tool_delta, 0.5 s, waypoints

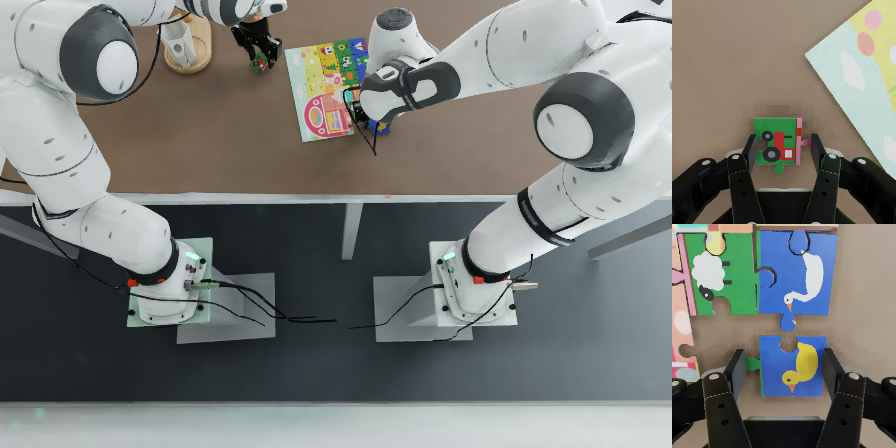R 122 906 612, 1 100 0, 98 -1 19, 61. L -198 881 799, 0 100 0, 89 0 -45, 57. Camera 913, 1 94 33, 100 -1 0

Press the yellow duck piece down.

R503500477499510500490 L500500500500500500492
